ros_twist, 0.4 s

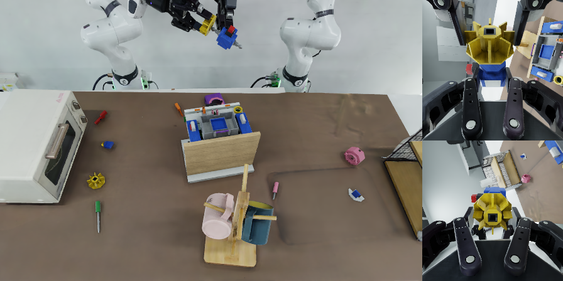R 359 -31 489, 37 87 -34, -37 -20 -91, 56. L 363 27 471, 92 4 -39, -37 -20 -91, 40. Camera 1031 -35 884, -58 3 -81, 1 100 2

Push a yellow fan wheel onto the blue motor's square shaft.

right_twist: {linear: {x: 0.000, y: 0.002, z: -0.001}, angular: {x: 0.00, y: 0.00, z: 0.00}}
right_gripper: {position: 0.016}
left_twist: {linear: {x: 0.000, y: 0.001, z: -0.001}, angular: {x: 0.00, y: 0.00, z: 0.00}}
left_gripper: {position: 0.000}
